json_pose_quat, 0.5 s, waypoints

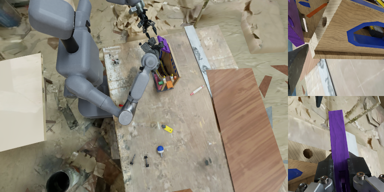R 560 97 303, 40 78 -48, 67 11 73, 16. L 515 206 235, 44 -77 -47, -49 23 -84, 87. Camera 379 -507 1088, 3 26 -96, 100 -8 1
{"right": {"position": [0.560, 0.097, 0.303], "rotation": [0.028, -0.430, -0.746, -0.508], "gripper": 0.016}, "left": {"position": [0.515, 0.206, 0.235], "rotation": [0.051, -0.347, 0.783, -0.513], "gripper": 0.087}}

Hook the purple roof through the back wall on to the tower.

{"right": {"position": [0.556, 0.096, 0.300], "rotation": [0.008, -0.414, -0.744, -0.524], "gripper": 0.000}}
